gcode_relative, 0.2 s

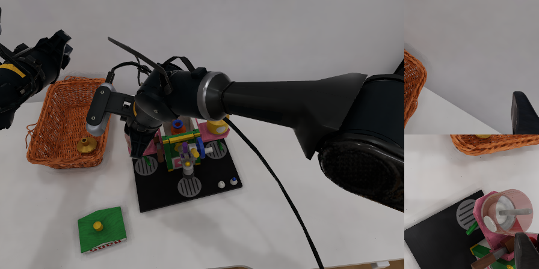R 387 86 232, 42 32 -85, 90 -26 35, 8. L 490 212 353, 93 -15 -34, 13 -73 68, 17. Camera 8 -5 695, 60 -7 -80, -11 -99 0

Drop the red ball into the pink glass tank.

T1 G91 G1 X22.1 Y6.1 Z-12.4 A5.7 B6.9 C-11.0 S4.7
T2 G91 G1 X0.0 Y0.0 Z0.0 A0.0 B0.0 C0.0 S17.1
